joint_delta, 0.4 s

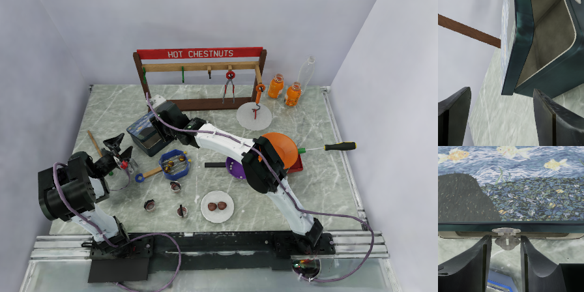R joints 52 137 117 -17 6 5, 402 192 114, 58 56 -59, 70 -71 1, 23. L joints 25 94 16 66 64 71, 348 321 118, 78 -62 -8, -37 -36 -86, 56. Camera -175 17 953, 52 -4 -85, -2 -100 3

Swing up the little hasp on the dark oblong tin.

R499518559459495504477
